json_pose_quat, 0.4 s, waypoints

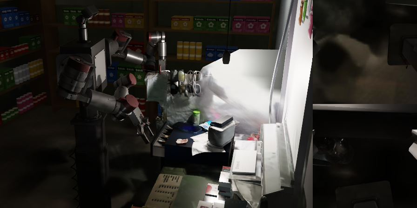R 299 -36 -22, 50 -7 -86, -14 -99 0, 82. L 325 457 127, 2 -3 -100, -1 -100 2, 82. Camera 511 -1776 832, -10 93 -34, 99 10 0
{"right": {"position": [0.299, -0.036, -0.022], "rotation": [0.020, 0.963, -0.068, 0.260], "gripper": 0.082}, "left": {"position": [0.325, 0.457, 0.127], "rotation": [0.013, 1.000, -0.006, 0.011], "gripper": 0.082}}

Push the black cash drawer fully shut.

{"right": {"position": [0.350, -0.046, -0.022], "rotation": [0.017, 0.963, -0.069, 0.258]}}
